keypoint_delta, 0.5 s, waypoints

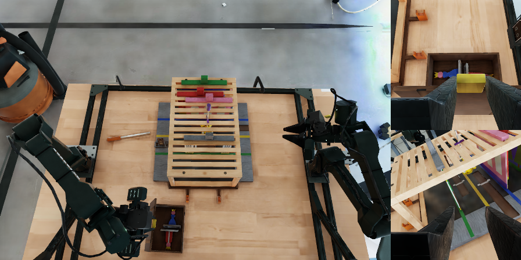R 310 833 363, -91 37 19, 32 31 90, 30. L -135 861 75, 60 80 -3, -5 0 -100, 26. Camera 1047, 0 91 41, 100 0 0

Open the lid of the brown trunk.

R500501500500499500500499500 L465512501526476503526476493
